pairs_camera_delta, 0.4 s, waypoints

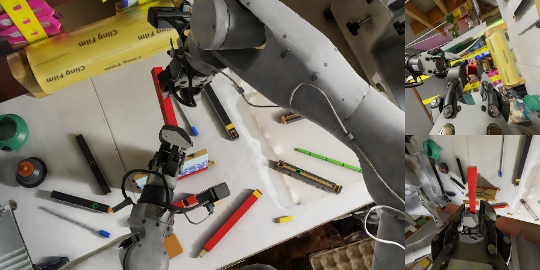R -54 -79 817, -40 31 86, 88 -14 46, 31. L -56 -1 840, 20 -89 41, -40 31 86, 19. Camera 1063, 0 -30 -95

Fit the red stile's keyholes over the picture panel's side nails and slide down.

R: position x=+0 y=+0 z=+0 rotation rx=+0.0 ry=+0.0 rz=+0.0 grip=+1 | L: position x=-58 y=+34 z=-10 rotation rx=-22.7 ry=+10.8 rz=-9.2 grip=-15
